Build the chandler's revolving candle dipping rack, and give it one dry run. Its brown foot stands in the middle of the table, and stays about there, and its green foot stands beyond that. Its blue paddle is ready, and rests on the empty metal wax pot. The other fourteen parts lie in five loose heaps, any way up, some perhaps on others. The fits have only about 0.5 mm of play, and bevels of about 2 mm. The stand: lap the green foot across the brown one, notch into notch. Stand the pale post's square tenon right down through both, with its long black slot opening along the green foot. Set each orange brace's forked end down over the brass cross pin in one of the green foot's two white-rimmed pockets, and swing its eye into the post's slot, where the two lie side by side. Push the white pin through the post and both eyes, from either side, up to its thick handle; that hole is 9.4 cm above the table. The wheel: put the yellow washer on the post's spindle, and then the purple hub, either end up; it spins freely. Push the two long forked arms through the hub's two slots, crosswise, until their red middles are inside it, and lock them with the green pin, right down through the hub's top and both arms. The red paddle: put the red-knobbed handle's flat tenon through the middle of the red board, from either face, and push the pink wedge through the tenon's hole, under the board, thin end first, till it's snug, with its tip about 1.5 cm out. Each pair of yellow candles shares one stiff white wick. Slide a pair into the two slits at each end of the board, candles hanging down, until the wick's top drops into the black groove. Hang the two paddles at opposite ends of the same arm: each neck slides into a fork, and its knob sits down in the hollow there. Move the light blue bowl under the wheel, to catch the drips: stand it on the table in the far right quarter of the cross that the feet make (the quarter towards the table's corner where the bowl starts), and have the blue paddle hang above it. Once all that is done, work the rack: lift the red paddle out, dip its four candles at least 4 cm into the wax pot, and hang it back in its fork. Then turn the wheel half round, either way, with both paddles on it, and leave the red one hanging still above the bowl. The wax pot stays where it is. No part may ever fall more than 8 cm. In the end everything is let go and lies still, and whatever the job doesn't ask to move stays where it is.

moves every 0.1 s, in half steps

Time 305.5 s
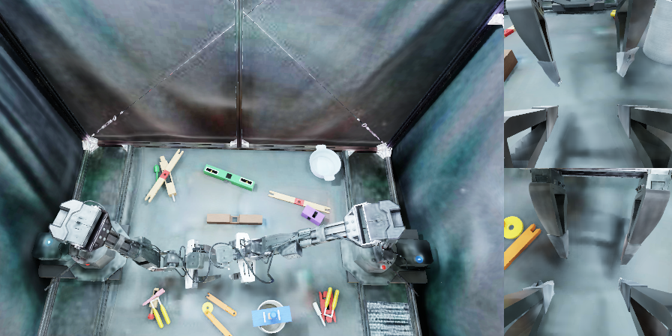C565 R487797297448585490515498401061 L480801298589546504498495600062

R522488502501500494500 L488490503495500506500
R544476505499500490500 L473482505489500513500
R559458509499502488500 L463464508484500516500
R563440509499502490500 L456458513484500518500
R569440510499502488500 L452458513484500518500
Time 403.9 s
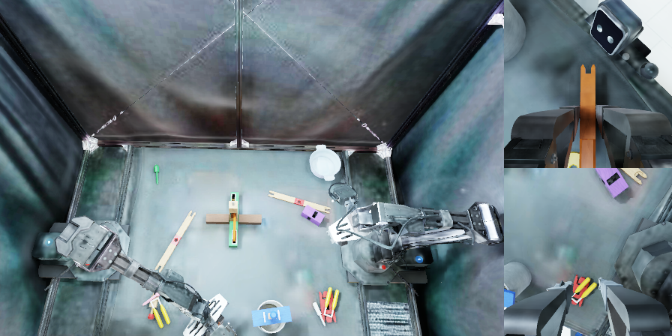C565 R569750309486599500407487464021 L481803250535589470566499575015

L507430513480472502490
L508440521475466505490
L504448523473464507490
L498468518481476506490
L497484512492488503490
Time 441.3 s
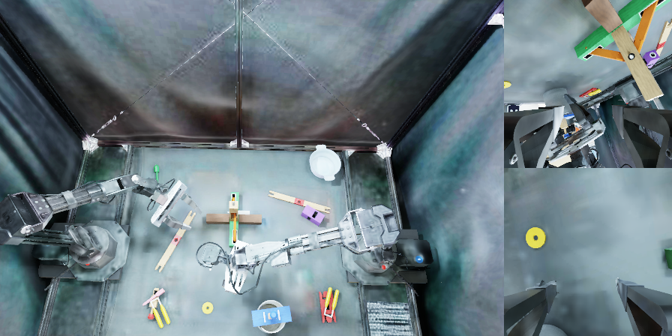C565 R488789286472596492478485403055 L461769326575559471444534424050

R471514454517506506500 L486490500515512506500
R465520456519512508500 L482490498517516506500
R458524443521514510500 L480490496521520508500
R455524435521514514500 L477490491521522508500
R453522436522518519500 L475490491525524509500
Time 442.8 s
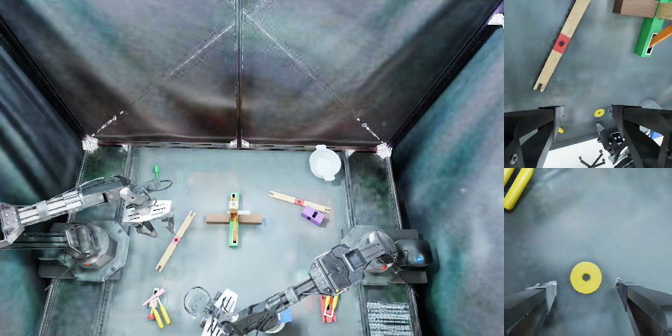C565 R472806264457587523453501412055 L438767314535591476406534491050

R492486501 L467490486531532513500
R492488503 L467490486531532513500
R496490502 L469488488529530511500
R496490500 L483490494521520506500
R496490500 L488490497518516504500
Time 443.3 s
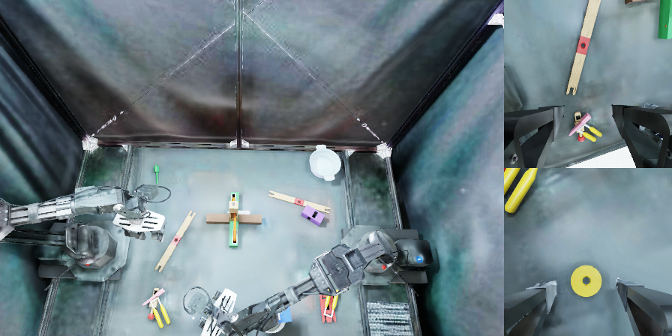C565 R471805265456587524454501411055 L429767310521597487404523518050

R498492498 L490490497516516504500
R498494498 L492490497515516506500
R498494500 L492492497515514506500
R500494500 L500492500512508501500
R500496502 L500490500510508499500
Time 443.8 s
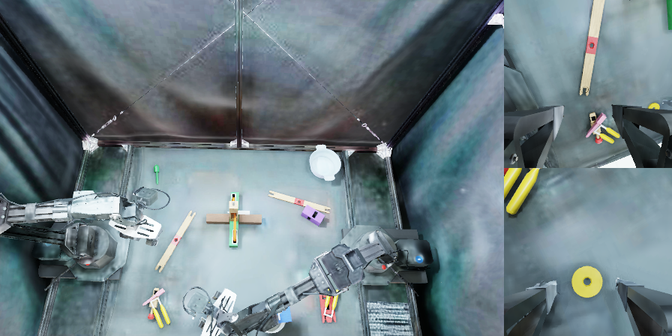C565 R471805264456587524454501411055 L426766309516599494406517529050

R500496502 L500490500512510501500
R500496502 L496492498512512503500
R500496502 L500492498510510501500
R500496500 L506494501506504499500
L509492505
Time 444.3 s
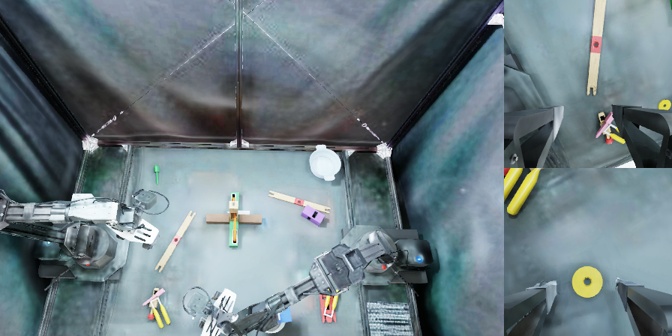C565 R471805264456587524454501411055 L424766308513599498407513536050

L509494505
L511492505
L511494505
L510496503
L506498503
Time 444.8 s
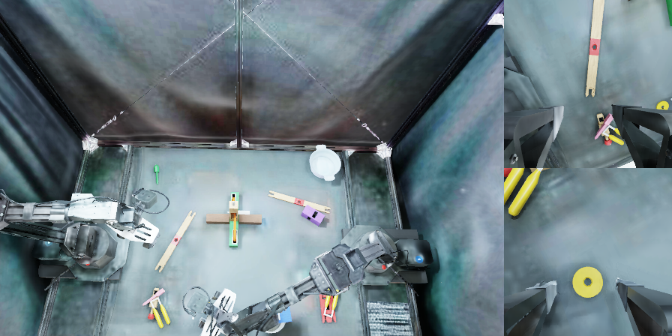C565 R471804264456586523454501411056 L424765308514599499407513536050

L504500500
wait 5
R500506500
R498512502
R498514502
R500520502
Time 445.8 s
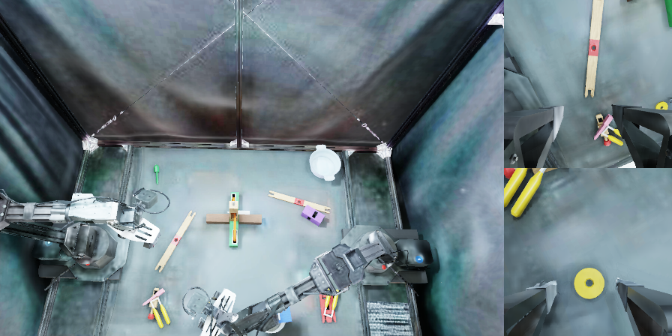C565 R470804264455586523455500411056 L425765309514599500407513535050

R499526506
R500528504
R499532506
R501540508501504494500
R501540508501504494500
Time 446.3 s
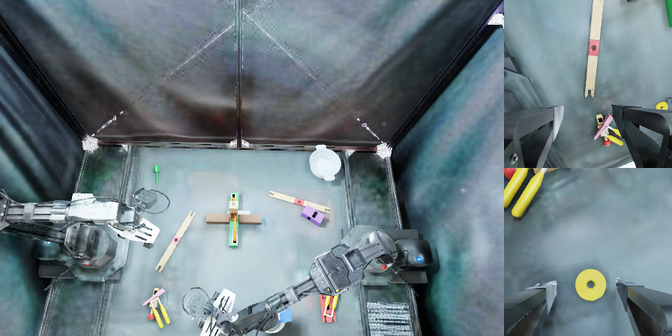C565 R470805264454586523455499411056 L425765309514599500407513535050

R499536508
R500532504
R500532504
R498530504
R498528504
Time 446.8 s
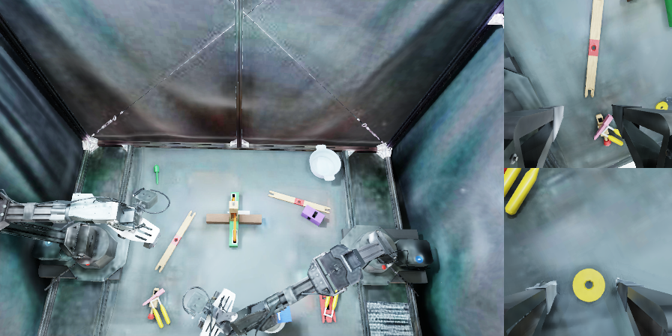C565 R470807264455586523454500411056 L425765309514599500407513535050

R498526504
R498524502
R498524502
R498524504
R500518504
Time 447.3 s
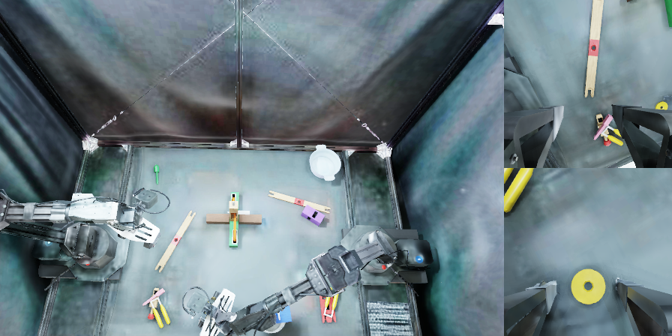C565 R470809265456587523454501411056 L425765309514599500407513535050

R500510504
R500504502
R502506500
R500504500
R502504500
R502506502
R500500500
R500500500
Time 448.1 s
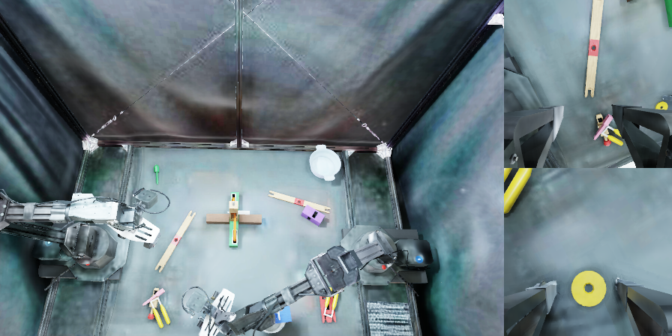C565 R469810265456587523453500412056 L425765309514599500407513535050

hold
hold
R500500502500500500460
R500500500500500500460
R500500500500500500460
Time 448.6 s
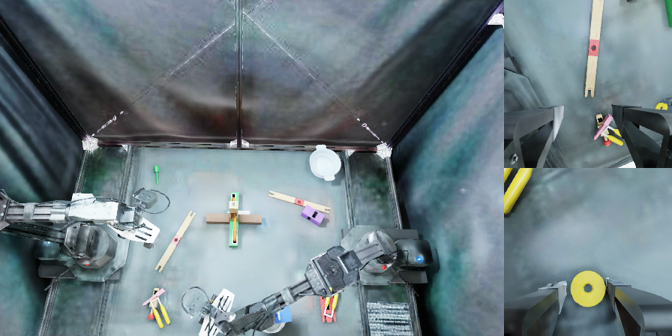C565 R469810265456587523453500412035 L425765309514599500407513535050

R502502502500500500466
R500498502500500500466
R502500502500500500466
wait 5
R502488502
R502474502
R505452513500504500490
R504430519500508500490
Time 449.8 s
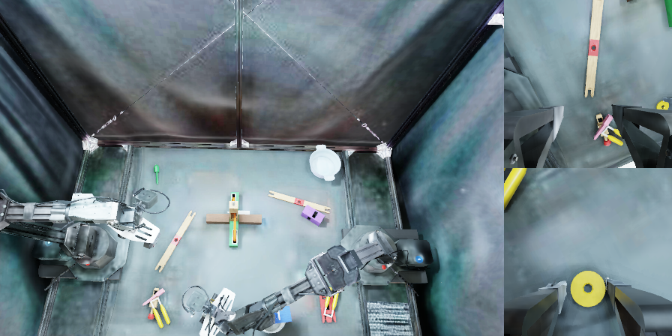C565 R471808266458587525452502412035 L425765309514599500407513535050

R507404547498520504490
R510394570497530506490
R516394592497540508490
R522400605497544506490
R526404608500544504490
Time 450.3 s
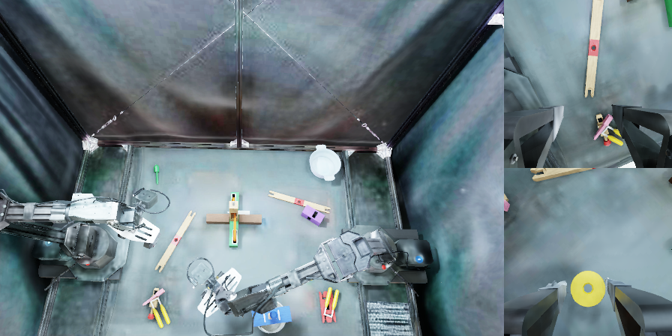C565 R474792284466587535431502427035 L425765309514599500407513535050

R528404608499544506490
R530404606499544506490
R531404604499544506490
R530406606500544504490
R528404606498544504490
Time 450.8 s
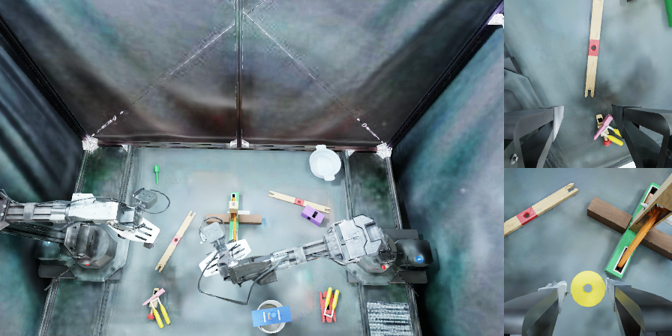C565 R482777309480587545411504454035 L425765309514599500407513535050

R524400605497544508490
R526402606499546508490
R525400603499544508490
R527402604499544508490
R521420583499536508490
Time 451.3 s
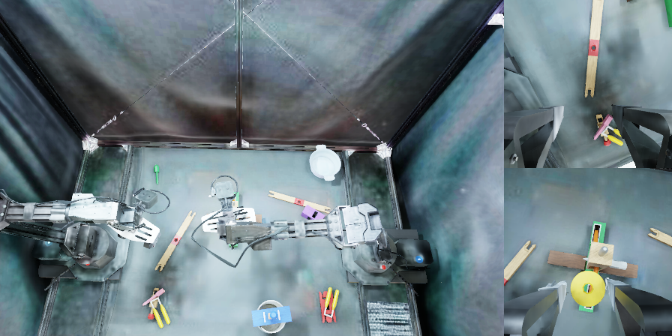C565 R488762332496587549401503486035 L425765309514599500407513535050

R514442556501526506490
R506460533501516506490
R504470521501510506490
R502476518502508504490
R500478516502508504490
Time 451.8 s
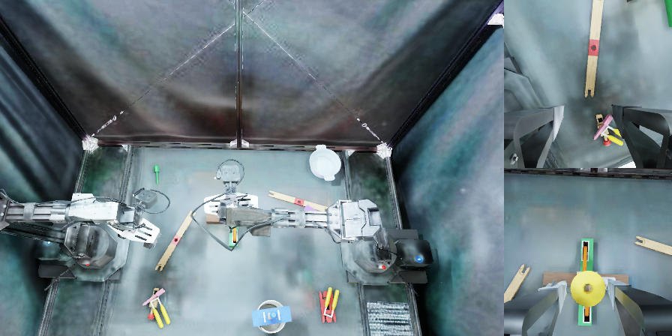C565 R490756340500587549400502497035 L425765309514599500407513536050

R499488510502506504490
R497498506502504504490
R497506506
R500512504
R500508504
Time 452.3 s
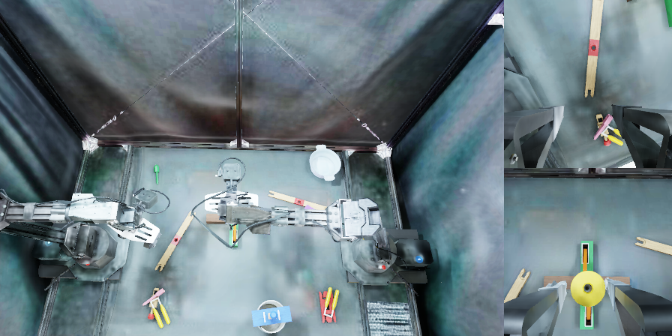C565 R490757341500587549400501499035 L425765309514599500407513536050

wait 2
R500494500
R500494500
R500494500
R500494500
R498494498
R500494500
R500496498
R500496498
hold
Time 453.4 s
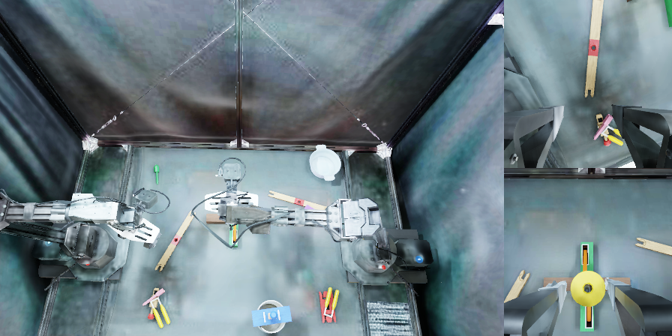C565 R490758342501587550400501500035 L425765309514599500407513536050

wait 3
R498502496
R496508496
R496512496502500502490
R498510496
R498506496
R498502496
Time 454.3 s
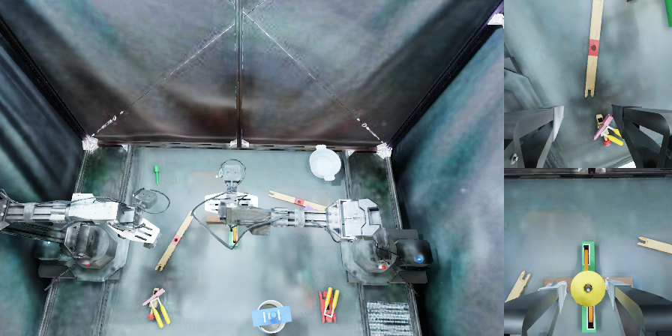C565 R490759341500586551400500501035 L425765309514599500407513536050

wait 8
R502504498
R500508498
R500510500500502502490
R500508500
R500510500
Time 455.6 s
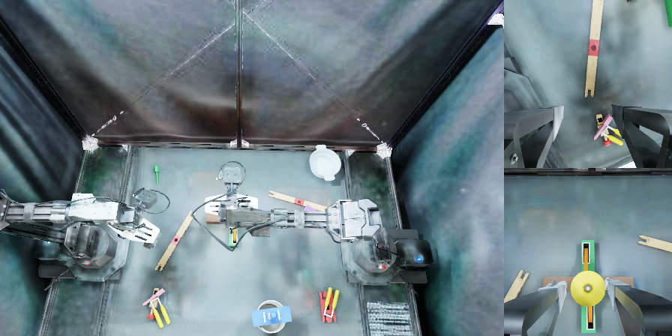C565 R490761341500586551400500501035 L425765309514599500407513536050

R500512500
R500514502
R500514502
R500510502
R500512502
